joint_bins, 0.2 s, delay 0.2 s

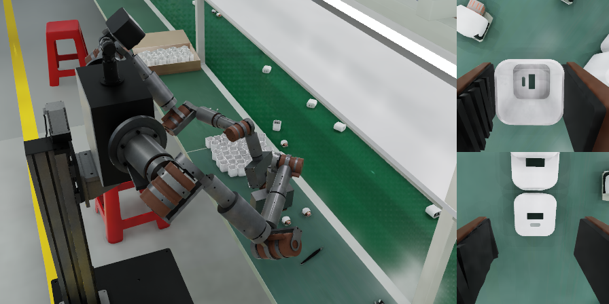R joints -56 71 57 -94 40 105 -41, 419 -191 77, 3 11 -99, 100 1 3, 50. L joints -126 -104 147 -69 -20 76 -19, 480 -45 72, 18 -32 -93, -79 -61 6, 36. Camera -241 -1458 1342, 30 77 -56, 93 -37 0

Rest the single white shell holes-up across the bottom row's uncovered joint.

115 118 144 115 146 113 125 177 131 137 120 121 109 116 126 106
